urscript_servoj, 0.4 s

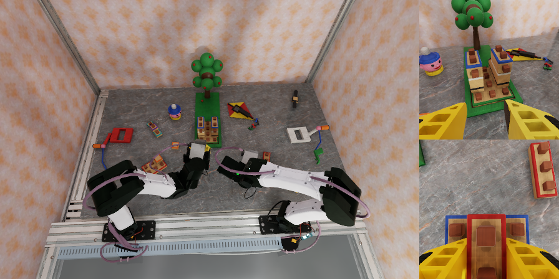R joints 57 73 44 -50 30 74, 192 -155 81, 50 -13 -85, -32 -95 -4, 31. L joints -58 97 35 43 -46 -14, 296 16 123, 95 -23 -23, -24 -97 0, 37. Camera -175 4 956, 52 -3 -85, -5 -100 0
servoj([1.0028, 1.2822, 0.7719, -0.8705, 0.5262, 1.2925]) # right
rq_move(170) # right
servoj([-1.0080, 1.6857, 0.6032, 0.7436, -0.7982, -0.2396]) # left
rq_move(153) # left

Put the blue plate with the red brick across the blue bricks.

servoj([0.8342, 1.3710, 1.1875, -1.1389, 0.5113, 0.9658]) # right
rq_move(255) # right
rq_move(156) # left
